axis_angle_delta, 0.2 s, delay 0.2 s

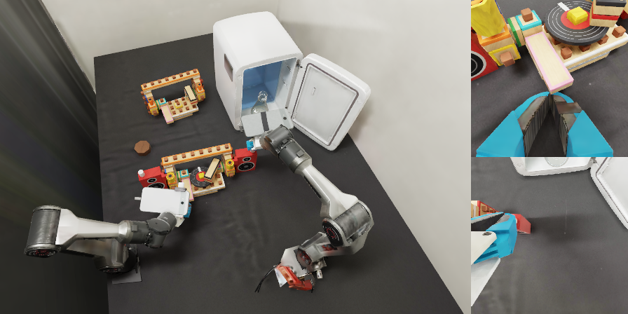R 361 -140 169, 53 10 -84, 17 -99 -1, 0. L 191 119 35, 64 -13 -76, -20 -98 0, 0. Camera -191 -45 1030, 51 -3 -86, -3 -100 1

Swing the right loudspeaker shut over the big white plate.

right position: 0.0 0.0 0.0
left position: 1.4 -1.1 5.1; rotation: -0.55 0.09 0.83 10.7; gripper: 0.1
